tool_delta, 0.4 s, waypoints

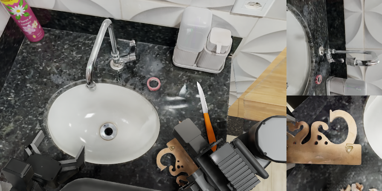R 130 699 32, -15 98 -11, 80 18 56, 70. L -195 651 145, 33 29 90, 94 0 -34, 107. Camera 753, 0 93 36, 100 0 0

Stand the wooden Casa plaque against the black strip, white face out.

R538467488528502502488 L502499500492500500488
